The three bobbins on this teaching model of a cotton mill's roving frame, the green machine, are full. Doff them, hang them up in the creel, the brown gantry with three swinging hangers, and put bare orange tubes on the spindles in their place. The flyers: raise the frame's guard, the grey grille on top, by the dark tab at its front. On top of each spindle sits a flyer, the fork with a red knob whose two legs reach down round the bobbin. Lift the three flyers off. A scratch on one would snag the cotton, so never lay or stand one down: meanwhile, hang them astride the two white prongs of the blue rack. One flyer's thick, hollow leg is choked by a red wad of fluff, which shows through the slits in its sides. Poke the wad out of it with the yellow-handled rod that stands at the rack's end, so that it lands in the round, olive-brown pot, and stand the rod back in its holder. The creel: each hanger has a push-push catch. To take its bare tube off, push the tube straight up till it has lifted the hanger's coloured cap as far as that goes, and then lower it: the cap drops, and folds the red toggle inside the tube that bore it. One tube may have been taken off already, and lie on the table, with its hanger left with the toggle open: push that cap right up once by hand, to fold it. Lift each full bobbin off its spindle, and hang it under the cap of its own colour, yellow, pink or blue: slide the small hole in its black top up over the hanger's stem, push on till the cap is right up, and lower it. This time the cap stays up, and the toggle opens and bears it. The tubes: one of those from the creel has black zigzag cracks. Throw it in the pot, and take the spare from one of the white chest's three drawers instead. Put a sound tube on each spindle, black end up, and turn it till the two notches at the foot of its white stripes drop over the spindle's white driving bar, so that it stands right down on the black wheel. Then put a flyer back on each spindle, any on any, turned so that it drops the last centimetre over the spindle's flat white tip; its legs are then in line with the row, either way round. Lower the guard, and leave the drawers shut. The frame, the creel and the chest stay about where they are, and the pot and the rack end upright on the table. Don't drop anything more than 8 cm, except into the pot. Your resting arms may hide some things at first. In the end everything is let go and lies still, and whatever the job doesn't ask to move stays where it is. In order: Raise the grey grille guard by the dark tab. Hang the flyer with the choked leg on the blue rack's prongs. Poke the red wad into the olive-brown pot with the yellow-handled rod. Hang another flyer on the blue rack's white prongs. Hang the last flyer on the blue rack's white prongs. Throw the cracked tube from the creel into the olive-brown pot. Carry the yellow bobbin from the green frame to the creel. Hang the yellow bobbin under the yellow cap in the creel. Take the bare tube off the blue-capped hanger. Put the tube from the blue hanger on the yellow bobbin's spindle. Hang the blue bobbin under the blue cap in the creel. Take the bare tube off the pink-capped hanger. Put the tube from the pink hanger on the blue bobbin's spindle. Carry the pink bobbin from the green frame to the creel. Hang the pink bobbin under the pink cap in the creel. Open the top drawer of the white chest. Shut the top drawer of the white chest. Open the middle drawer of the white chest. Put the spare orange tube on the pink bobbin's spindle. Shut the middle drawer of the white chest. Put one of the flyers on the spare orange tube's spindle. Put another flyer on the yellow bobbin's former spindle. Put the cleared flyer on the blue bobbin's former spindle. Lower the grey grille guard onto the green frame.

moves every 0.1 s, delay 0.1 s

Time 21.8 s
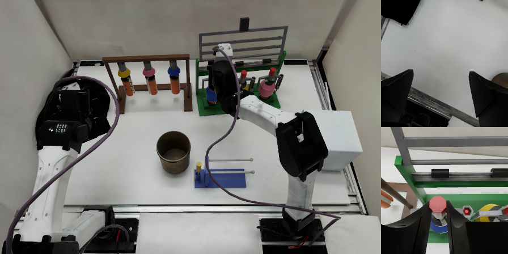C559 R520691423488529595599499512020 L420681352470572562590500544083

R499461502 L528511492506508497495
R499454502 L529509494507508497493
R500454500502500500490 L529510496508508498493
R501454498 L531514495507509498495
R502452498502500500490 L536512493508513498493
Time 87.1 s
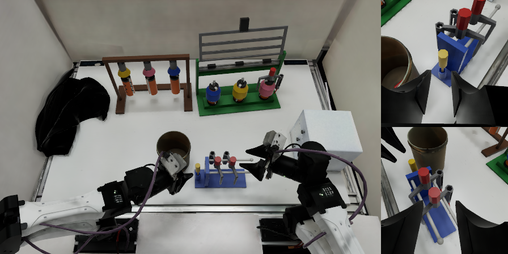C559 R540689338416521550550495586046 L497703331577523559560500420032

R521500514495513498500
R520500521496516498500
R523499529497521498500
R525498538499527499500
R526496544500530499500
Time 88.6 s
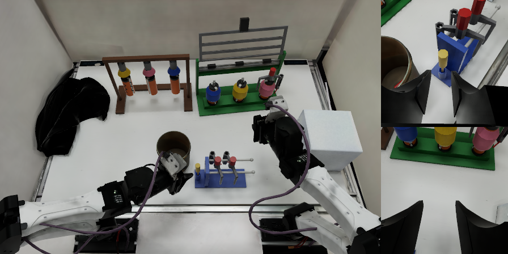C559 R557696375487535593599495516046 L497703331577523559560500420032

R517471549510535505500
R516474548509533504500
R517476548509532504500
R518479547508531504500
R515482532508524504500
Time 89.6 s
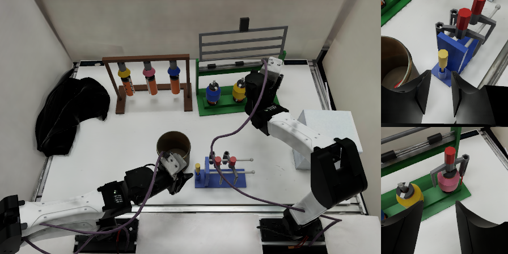C559 R563688407537528589592499462046 L497703331577523559560500420032

R523497527501519500500
R518499518500515500500
R516501513499513499500
R515501510499511499500
R515500512500511499500
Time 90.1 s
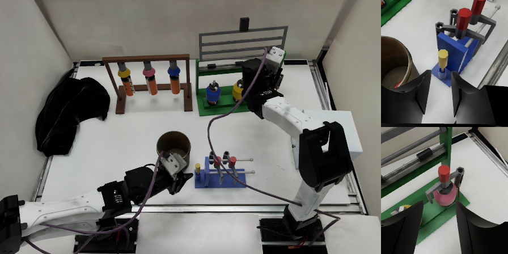C559 R567687417548528583586500449046 L497703331577523559560500420032

R515502510499510499500
R513502507499509499500
R510501504499508499500
R510500504500507499500
R510500505499507498500
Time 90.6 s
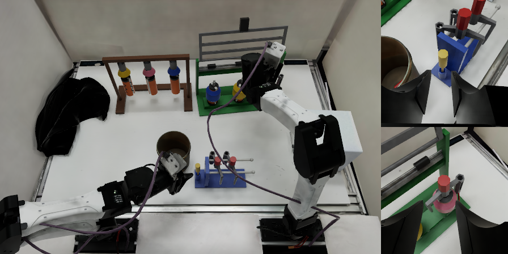C559 R569688421552529580584500445046 L497703331577523559560500420032

R510501506499506498500
R510502505499506498500
R509502501499505498500
R508501499499505498500
R507499499500505498500
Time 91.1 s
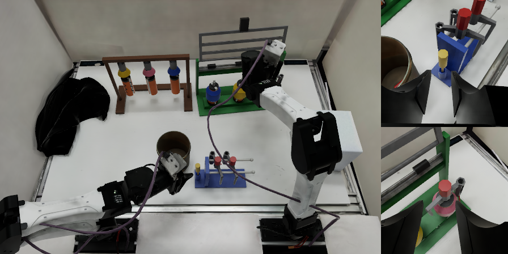C559 R570689423554530579583499444046 L497703331577523559560500420032

R507499499500505499500
R507499499500505499500
R507499499500505499500
R506500499500504499500
R504500498500503499500
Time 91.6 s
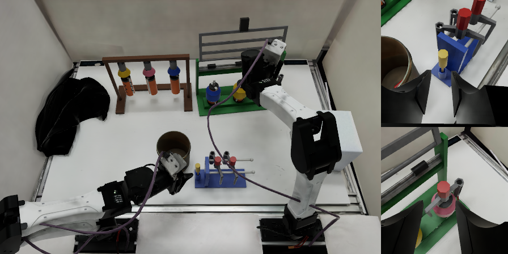C559 R571688423556529577581499442046 L497703331577523559560500420032

R503500499
hold
hold
hold
hold
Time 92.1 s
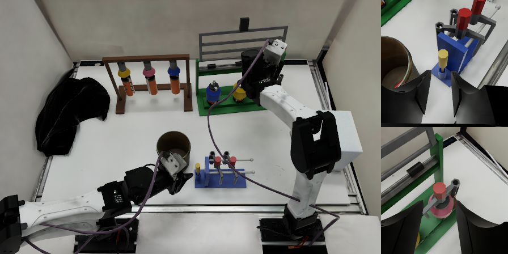C559 R572688423558529576580498440046 L497703331577523559560500420032

R501501504
R503502508500498500500
R508504514
R511504517500499500500
R507501516
R504500515501497500500
R501500513502496500500
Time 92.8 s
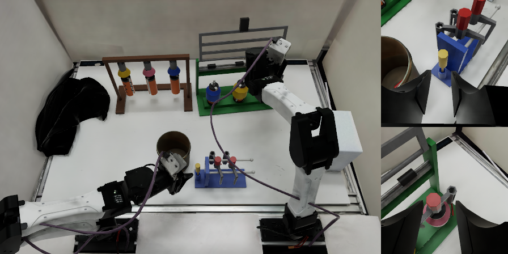C559 R578691426561530574578497437046 L497703331577523559560500420032

R500499512502496500500
R498502511502496500500
R498503509502497501500
R497503508502496501500
R496505507502496501500
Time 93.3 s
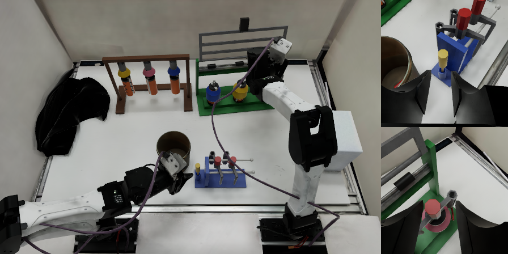C559 R579693428561530574578497437046 L497703331577523559560500420032

R496506506502496501500
R496507505501496500500
R496508503500496500500
R496508502499497500500
R496508501499497500500
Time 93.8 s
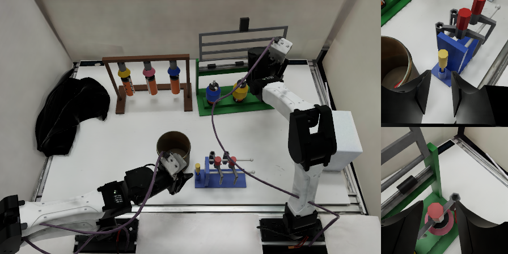C559 R579692430560528575578500437046 L497703331577523559560500420032

R496508501499497499500
R496507501499496499500
R496507501499497499500
R497505500499497500460
R498502501500498500460
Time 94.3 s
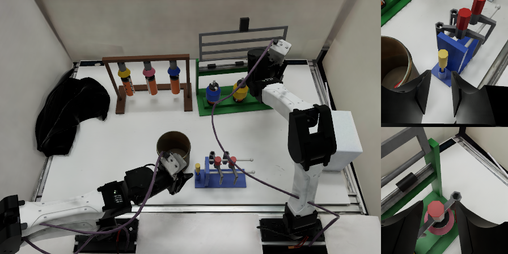C559 R578694430559528576579499439035 L497703331577523559560500420032

R499500500500499500466
R500500499499500500482
R500500499499500500482
R501500499499500500482
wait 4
R500496499501500500508
R500493500503500500500
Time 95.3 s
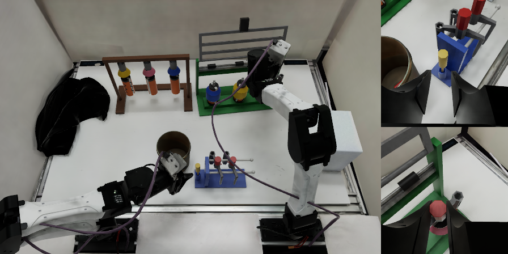C559 R578695430558528576580499440020 L497703331577523559560500420032

R501488500503500501500
R501482500504500501500
R501480500504500501500
R501477500504500501500
R501478500504500501500
R501478500504500501500
R501478500504500501500
R501478500505500501500
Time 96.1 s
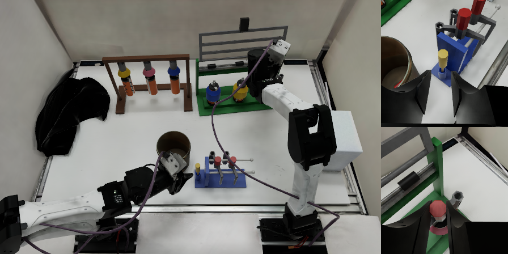C559 R578695430558528576580499440020 L497703331577523559560500420032

R501478500505500501500
R501478500505501501500
R501479500505501501500
R501481501505501501500
R501486501504501500500
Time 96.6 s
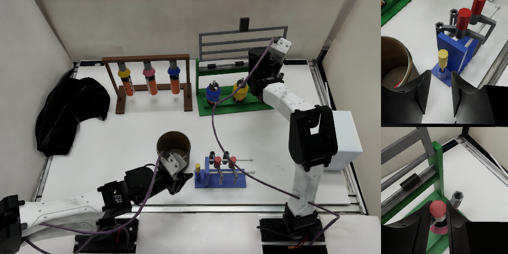C559 R578691430557528577580500440020 L497703331577523559560500420032

R501494501
hold
R501503501
R501503501
R501503501
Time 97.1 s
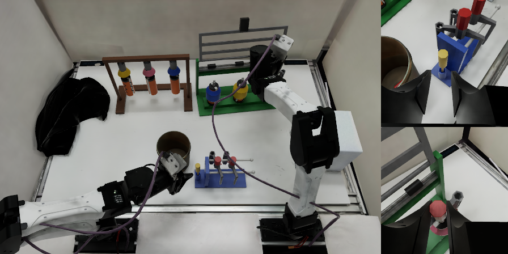C559 R578688430557526578580501440020 L497703331577523559560500420032

R500503501
R500504501
R500505500
R500506500
R500506500
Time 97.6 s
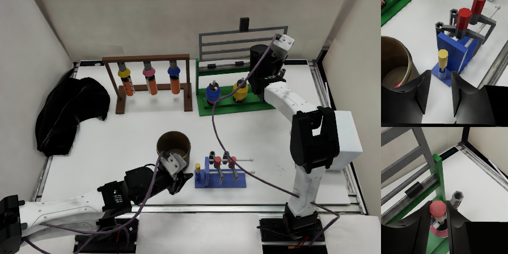C559 R578687430558525578580502440020 L497703331577523559560500420032

R500506500
R500506500
R500506500
R500506500
R500506500
R499506500
R499500500498500500490
R500493500
R500476499
R500458499498500500490
R499447500498499500490
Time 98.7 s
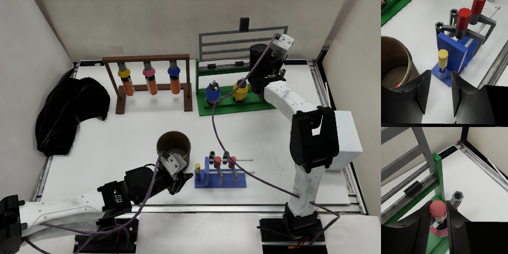C559 R578682431558526577580501440020 L497703331577523559560500420032

R499445498497499500490
R496457492494494499490
R493470487492490498490
R486486476491482498490
R480487466494476498490
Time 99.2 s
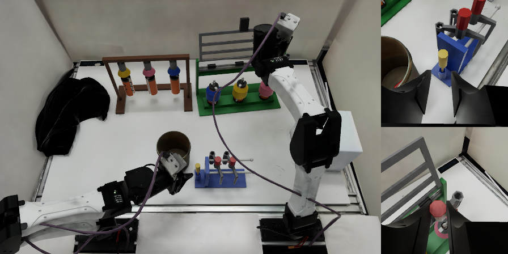C559 R577671431555528579582498443020 L497703331577523559560500420032

R477480455499472500490
R476471452504470502490
R478467468507476503490
R476471471508475504490
R474479470507474503490
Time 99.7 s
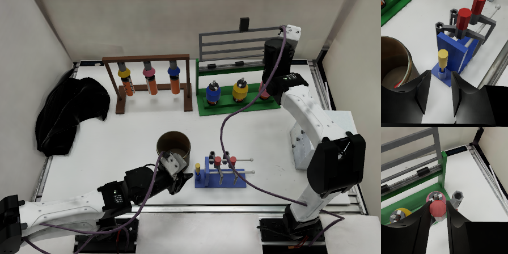C559 R573668415533531589594496467020 L497703331577523559560500420032

R477490474504478502490
R477486469504477502490
R476480467506475503490
R479485471505479503490
R478485466505477503490
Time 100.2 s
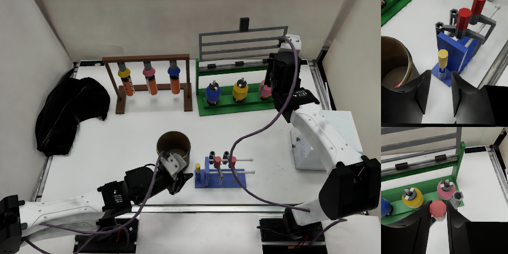C559 R567669403509532594600497491020 L497703331577523559560500420032

R476484465505475503490
R480491470503478502490
R479491466503476502490
R477492462503474501490
R479498468501478501490
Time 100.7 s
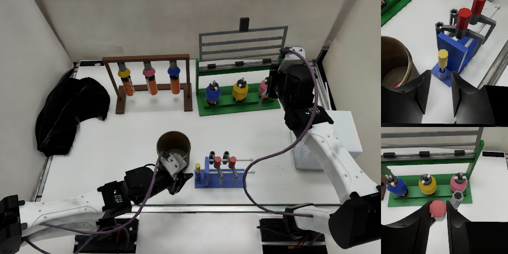C559 R562666392488528595599499513020 L497703331577523559560500420032

R477498463501476501490
R475497460501474501490
R480502466500478501490
R478502461500476500490
R476501459501474500490
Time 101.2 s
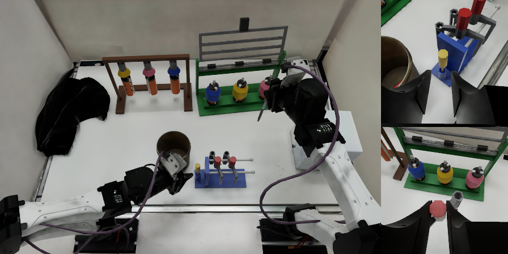C559 R558665381468527591594499534020 L497703331577523559560500420032

R473506452500470500490
R472506447500468500490
R471506445500467500490
R470508445500467499490
R470511444499467499490
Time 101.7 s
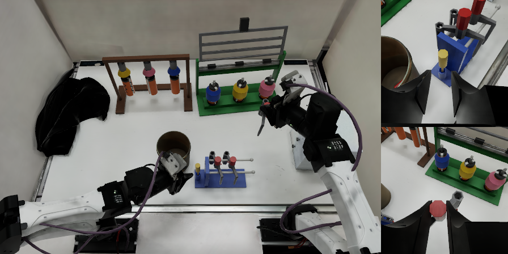C559 R551666366443525578580496560020 L497703331577523559560500420032

R471514444499467499490
R478512457498474500490
R480512460498477500490
R481512463497479500490
R482513463497479500490
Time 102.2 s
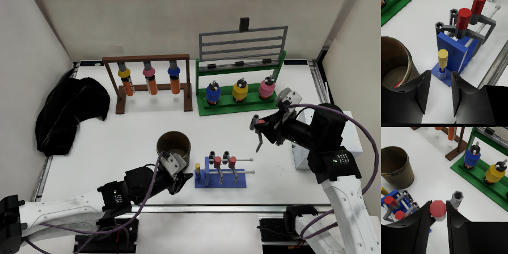C559 R545669353426527562562494578020 L497703331577523559560500420032

R485510469497483501490
R487509472497485501490
R488509474497487501490
R489509475497488501490
R489509476496489502490
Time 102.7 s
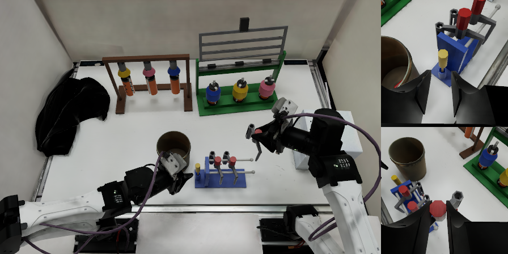C559 R543672347420528553554493584020 L497703331577523559560500420032

R488508477496489502490
R489507479496490502490
R489508479496490502490
R490508479495491502490
R490508480495491502490
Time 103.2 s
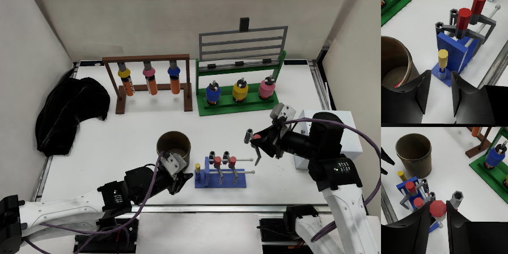C559 R542673344418529550550493586020 L497703331577523559560500420032

R491506482495492502490
R492505485496493502490
R492505486496493502490
R492504486496493502490
R493504486496493502490
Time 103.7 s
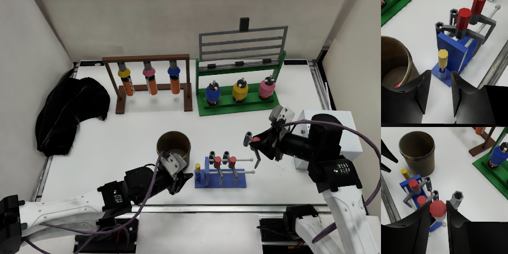C559 R541674342417529548549495587020 L497703331577523559560500420032

R494503488497494502490
R496502491498496502490
R497501495499498501490
R499499498
hold
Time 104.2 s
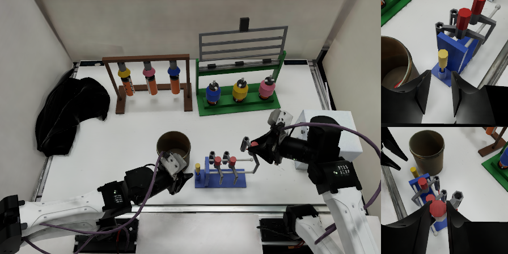C559 R540675339414529543544497590020 L497703331577523559560500420032

hold
R501498502
R501499502
R501499502
R501499502
R501499502
R501499502
R501499502
R501499502
R501499502
R501499502
R501499502
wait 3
R500504502
R500510503500499500490
R500517504
R500524504498499500490
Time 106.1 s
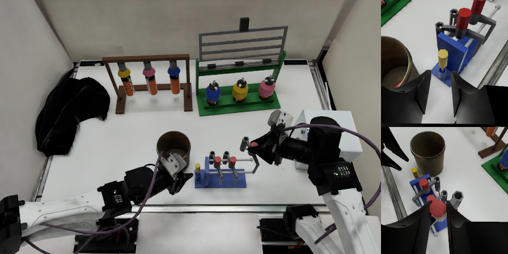C559 R540676339414528543544497590020 L497703331577523559560500420032

R499527502
R499525501
R499528500
R499530500
R498522499
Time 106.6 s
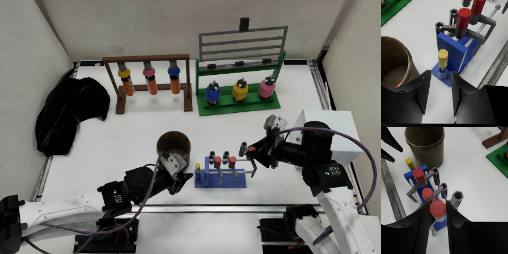C559 R540688340415532542545502589020 L497703331577523559560500420032

R498518499503498501490
R498514500504498501490
R498517500503498501490
R498515499
R498512499
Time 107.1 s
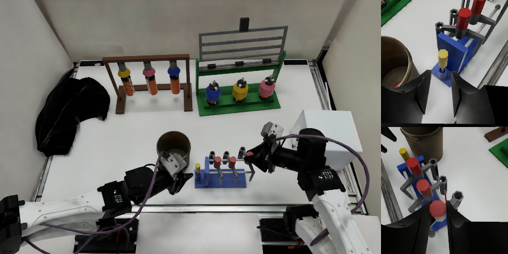C559 R540695341415531543545501589020 L497703331577523559560500420032

R498510498503498501490
R498511498
R498510497
R498509498
R498509498
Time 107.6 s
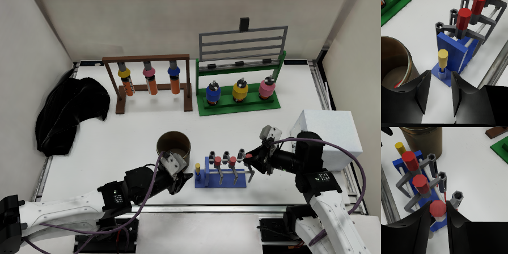C559 R540698341415530543545500589020 L497703331577523559560500420032

R498511497
R499508497
R499505497
R499503498
R498503497
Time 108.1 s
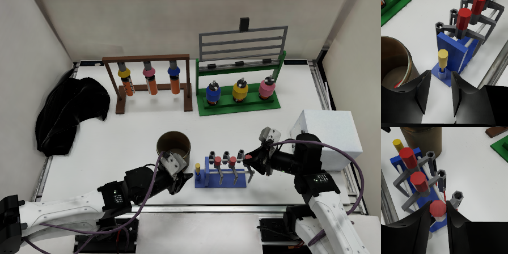C559 R540700341415530543545499589020 L497703331577523559560500420032

R498503497
R498503497
R499502497
R499502497
R499502498
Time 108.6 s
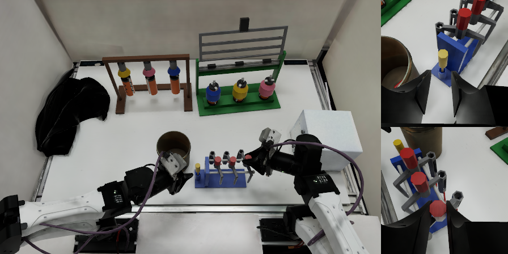C559 R540700341414529543544498590020 L497703331577523559560500420032

R499502498
hold
hold
hold
hold
